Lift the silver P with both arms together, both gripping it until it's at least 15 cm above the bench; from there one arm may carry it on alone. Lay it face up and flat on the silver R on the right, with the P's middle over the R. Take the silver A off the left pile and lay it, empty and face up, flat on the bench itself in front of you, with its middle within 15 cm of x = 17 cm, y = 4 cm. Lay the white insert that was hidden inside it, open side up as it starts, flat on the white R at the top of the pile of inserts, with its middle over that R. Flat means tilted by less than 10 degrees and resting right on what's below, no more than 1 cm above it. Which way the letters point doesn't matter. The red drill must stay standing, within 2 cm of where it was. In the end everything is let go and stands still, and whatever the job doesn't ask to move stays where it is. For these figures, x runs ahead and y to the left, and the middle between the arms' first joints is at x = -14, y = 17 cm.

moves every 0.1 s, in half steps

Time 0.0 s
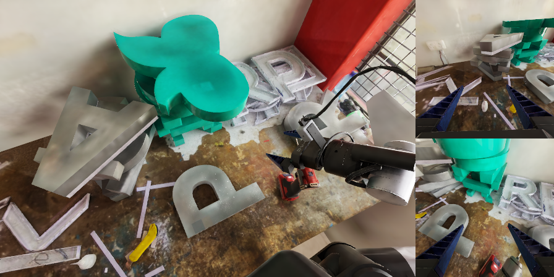C562 R555646321440558555567499574104e647614244 L399644224481524595598503518104e456650116

R491506500499502497500 L511516520
R484510501495502496500 L519534540
R478516499494500495500 L530546549499500497500
R479514503495502496500e491508549 L531546552
R479516502496504494500e491512553 L533548553498500499500
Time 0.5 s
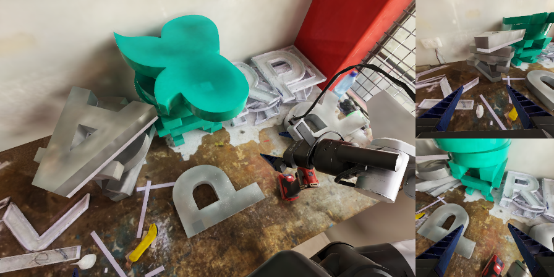C562 R551649322443562554569500572104e645613252 L404652235480524595598503520104e455649117

R483508499 L524532533
R481512498497502497500 L527532532495500496500
R476518500494504495500 L529538542495498496500
R470524497494502493500e477498555 L541548550493500497500
R482514501498502495500e484506541 L530534531495500498500
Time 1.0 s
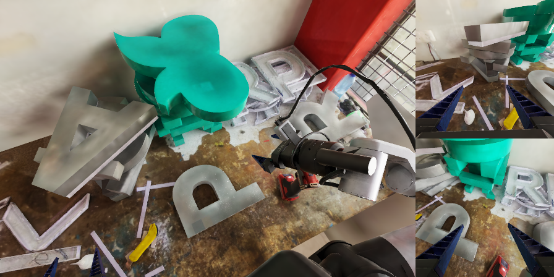C562 R545653322447566554571500570104e640612263 L410661245479527594598501522104e450639118

R480514495495502496500 L536534532490500498500
R475520497495506496500 L537538539489498495500
R470524497495506496500 L552542550486500496500
R480518495495502496500 L539522535492500498500
R483516494495502496500 L538520533491500496500
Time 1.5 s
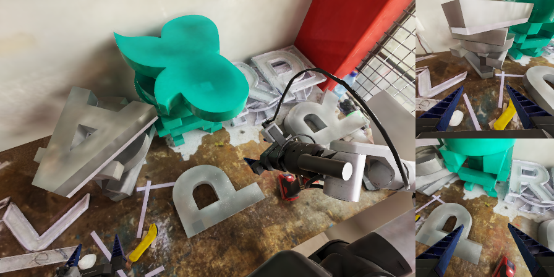C562 R540658321452570553574500568104e635610271 L418670253477537590597500525104e441640125

R477520496495506496500 L544530538484498493500
R474524495496506494500 L557532544481500494500
R483518494 L540520529488500497500
R482520492497504497500 L541520525485500495500
R476528489495508496500 L549528531477496492500
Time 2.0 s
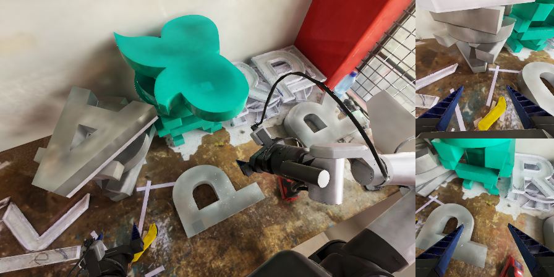C562 R535662321456572553577500564104e628608278 L428677261478550584596496528104e430635138

R475530487494506495500 L553524533476498495500
R477532483494506495500 L551526528473498496500
R477536483494508495500 L560536527467498491500e569296672
R481530485495506496500 L557534524470500493500e558382634
R481532483495506496500 L553524524474500495500
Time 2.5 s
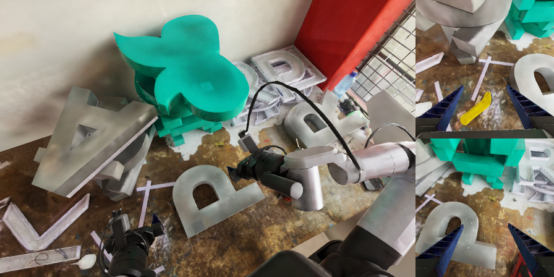C562 R528670316463577552582500558104e616606288 L443684268480571567595497532104e438589175

R478540477494508495500 L555522525470496489500
R485530480495504496500e461488517 L540508523481500494500
R485530480495504496500e458488514 L538502524480498495500
R479536475494508495500 L554514520469496490500
R477546470493508492500 L563510531466496489500
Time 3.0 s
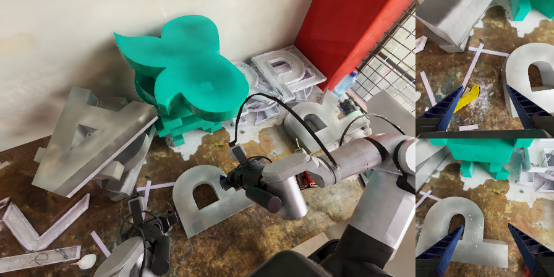C562 R522679310469581550585500552104e604605293 L454688271484586548593498536104e456578196

R478544472494510495500 L573514533463494485500e484538574
R480546471492510494500 L588518529458494481500e474554585
R482544472492508494500 L580514528464496482500
R490528484495504498500 L542506519482498492500
R494520489496504498500 L530506516485498493500
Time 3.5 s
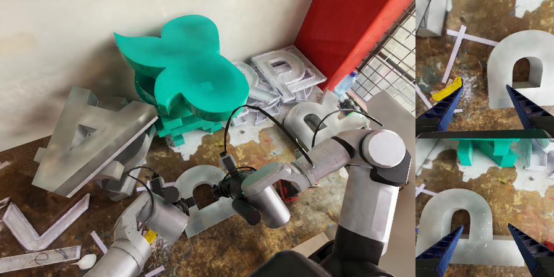C562 R518688304475585547589501547104e591606297 L469691276492598521592499540104e455587212

R492518488 L533508510481498494500e495538544
R494518489497502497500 L534506513482498492500e495542544
R497516492 L530506511486498492500
R498510495498504499500 L516504509493498497500
R499508497 L513502506495498498500
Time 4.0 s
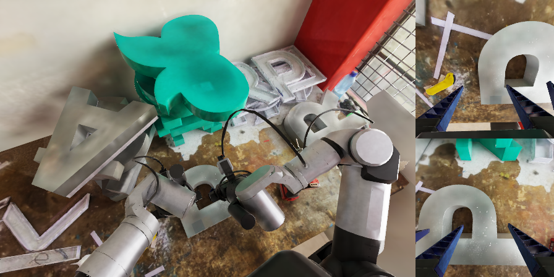C562 R516692301477586546589501545104e586607298 L475693278497600508591499542104e456594220

R499508497 L514502504493498497500e493526516
R499508497499502497500 L515502505493500497500e490530517
R500508496 L515504505495500498500
R499506497 L513502506495500498500
R499506497 L512502503495498498500
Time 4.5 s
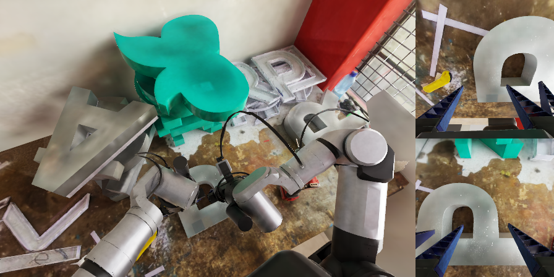C562 R516693300478586546590500544104e584608299 L478694279499600502590500543104e456598224

R499506497498502499500 L511502505495498498500
R501506498 L510502502e489526510
L507502503
hold
hold
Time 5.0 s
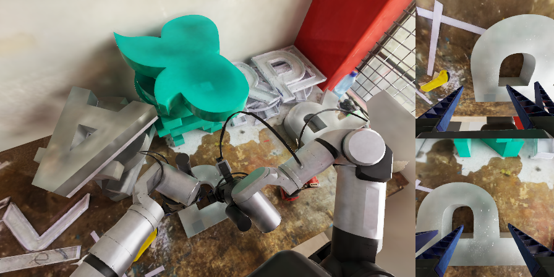C562 R516694300478586545590500543104e583609299 L480694279500600500590500543104e454603226

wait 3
R500518504 L501518503
R500538509500502500500 L505538504500502500500
R502546505 L506546501
R502540501 L510540498
R503532499 L506534496
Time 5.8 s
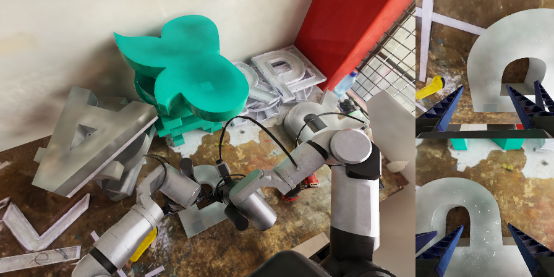C562 R516702301479586546591500542104e581613300 L479702280499600501590501543104e449613228

R501526498 L506528496
R501518498 L505518498
R501514498 L505514498
R500514500 L505514498
R500514500 L503514497
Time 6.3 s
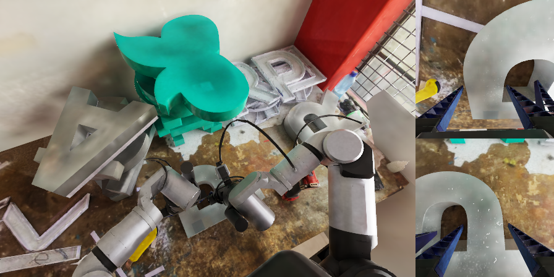C562 R516706301479586545591500542104e580615301 L480706280500600501590500543104e446619229

R500512500 L503512497
R500510500 L504512500
R500512500 L504512500
R498510499 L504510500
R499504497500500500460 L504506500497502501460
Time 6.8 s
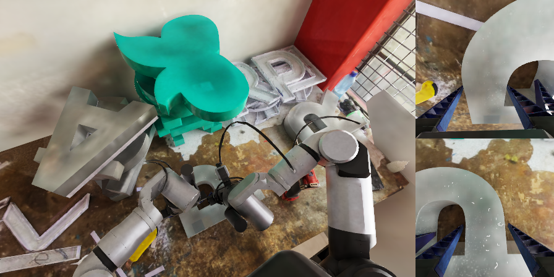C562 R516709301479587545591500542097e579617302 L480709280500600501590500543097e446621229

R500500500500500500460 L504502502497502501460
R500500500500500500460 L504500502497502501460
R502500501500500500460 L502500501497502501460
R502500501500500500460 L502500501497502501460
R502500501500500500460 L502500501497502501460
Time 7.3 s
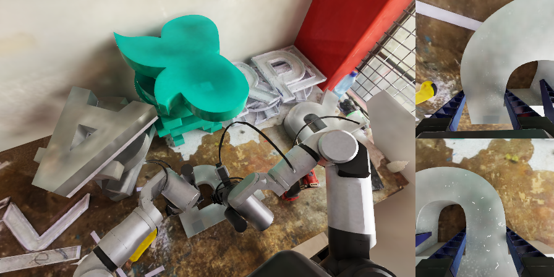C562 R515709301478587545591501542074e579616302 L480709280500600501590499543076e446621228

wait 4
R501480503 L501482498500502500490
R501462503 L501462498
R498436504 L497436501
R500420504 L500420500
R499408506 L499410502
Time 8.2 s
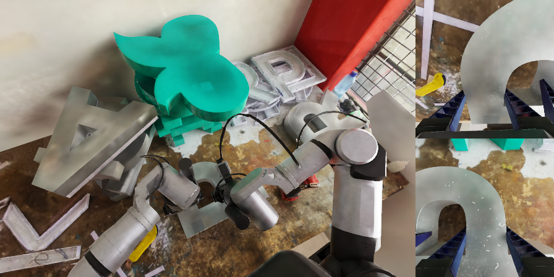C562 R516696300479587544591501542074e583610299 L480696279501600501591499542076e446615227

R499406506 L497408501
R497406507 L497406503
R497406507 L496406500
R499408506 L497410501
R499412506 L497412501
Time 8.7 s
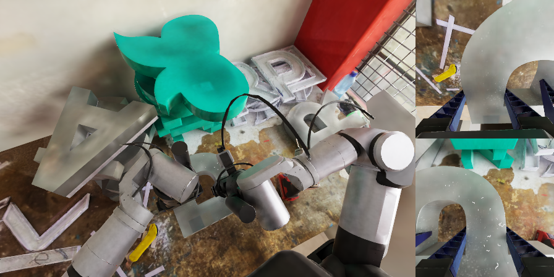C562 R516676300479587544591501543074e588601295 L480676279501600501591499542076e449606225

R499428506 L497430501e523456488
R502444505 L498444499e523460488
R502470505 L498470499
R502488505 L498488499
R503498503
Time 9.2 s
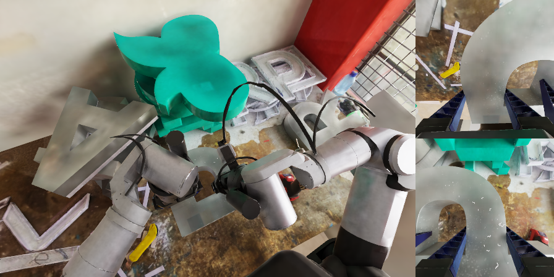C562 R515665301478587545590501543074e589597293 L480665279500600501591499542076e452600223

R503498503
R503498503
R503498503
R503498503
R503498503
R503498503 L499498497500500500528
R503498503 L499498497500500500528
R501498503 L500498500500500500523
R497496501 L500498500500500500505
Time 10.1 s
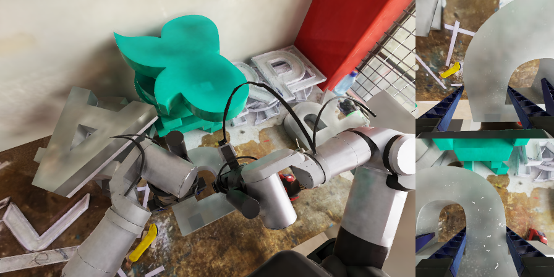C562 R516665301479587545591500542074e590597293 L480665279500600501591499542102e453599223

R497496501
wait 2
L500474500
L500450500
L501434503
L502428501
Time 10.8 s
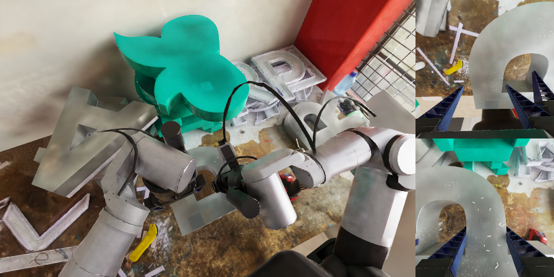C562 R516665301479587545591500542074e590597293 L479657279500600501591500542102e455597223

L501430503e540464494
Re502488492 L476450495508500502500e510460469
Re502488492 L441468489516500509500
L441480484514502508500
R510484502500508500490 L444490483516504507500
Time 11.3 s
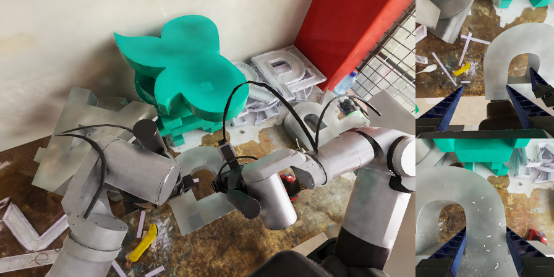C562 R516664301479587545591500541074e590596291 L470644276497599510592499540102e453589213

R515466505500516500490 L434498481524504511500
R512464508500516500490 L445500481520502509500e463484428
R521458512500518500490 L463500485518504508500e475486438
R536450517500522500490 L459496488520502509500
R537444519502524501490 L460496486520502509500
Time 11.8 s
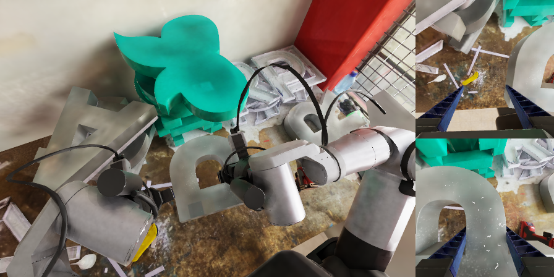C562 R523653304488587548597500525074e592593289 L457643273489595530593499538102e443587195

R545458523500520500490e531484481 L466496489520502509500
R554468527499518502490e544490481 L469494490520502509500
R563472531500518500490 L469494490520502509500
R538484517500510500490 L481498494513502506500
R537492519500506500490 L481500494513502506460
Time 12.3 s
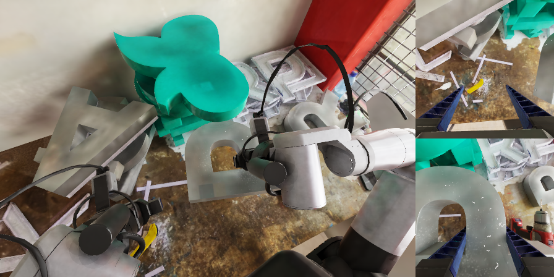C562 R535646310493587549599500513074e601592285 L450642271483588545593499536095e437590183

R554494527500508500490 L472496494519502506460
R567494531500510500490 L469496490521502507460
R540498518e533502486 L484500493513500506460
R540502518501506498490e531504485 L484502493513500506460
R555500525501506498490 L472498494519502506460
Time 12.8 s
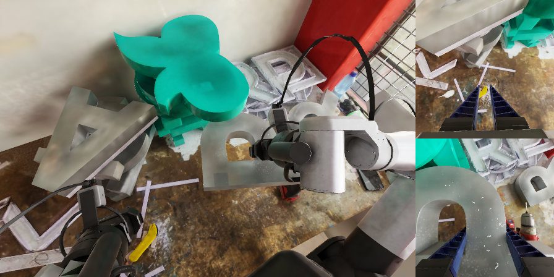C562 R548645316496587550600500507074e611594283 L443641270479578558594499535017e433594172

R568500533501508498490 L466500489521502507474
R540500518 L482502492512502503491
R540502518 L480504491512502503500
R556502528498504499490 L467500491519502506500
R568504533498508499490 L460504486519502506500
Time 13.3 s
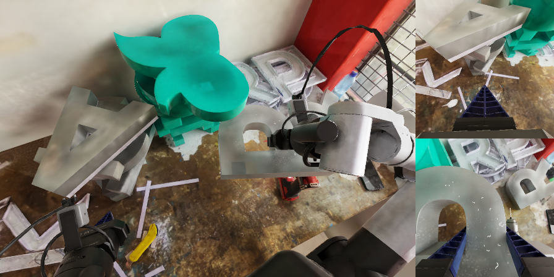C562 R561644323499586550600500503074e621600280 L435639267476566571594499533000e430602159

R539504520 L480504491511502505500
R540504518500504500490 L472502489512502503500
R554502527500504500490 L455496488517502506500
R568504533500508500490 L444500483520500505500
R539504520 L470502489510502502500
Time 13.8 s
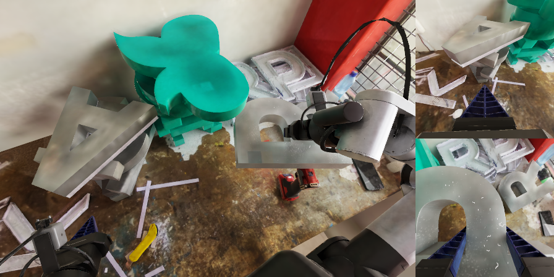C562 R574644330500586551600500499074e628606277 L425639265474555580595499531000e430612148

R539504520 L476504489504502500500
R553502529498502499490 L468498492
R567502535497508501490 L459498488504500500500
R539502520 L477498494
R539500520500506500490 L492502498
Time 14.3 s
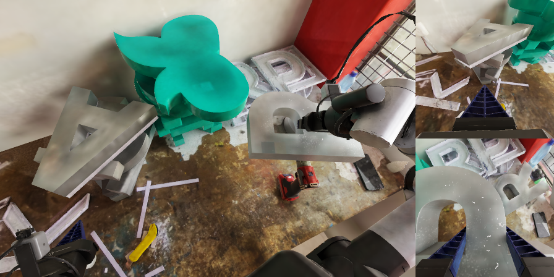C562 R586644336502587550600501496074e632609275 L419638262475552582595499530000e431616143

R552498530
R565500536500508500490
R538502522
R538500522
R551496532498504499490
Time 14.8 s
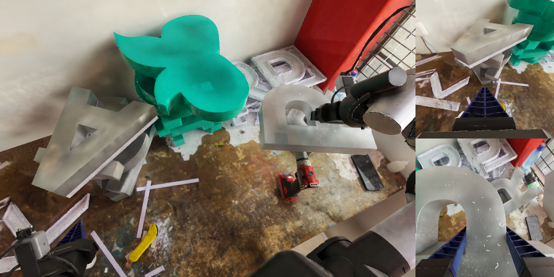C562 R598643343504586550600500493074e634612273 L419638263475552582595499530000e431616143

R564494538498510499490
R536498523
R536498523500506500490
R549494533500506500490
R561492541500508500490
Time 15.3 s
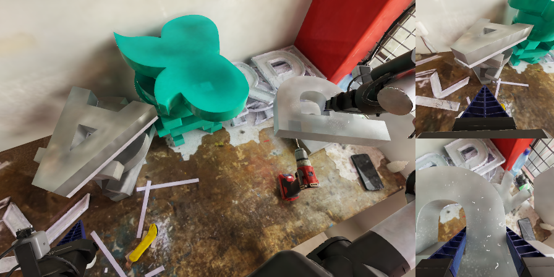C562 R612642351507587550599500487074e634611274 L419638263475552582595499530000e431615143

R535496525
R535500525500506500490
R548500535500508500490
R561500539500512500490
R536500523500506500490
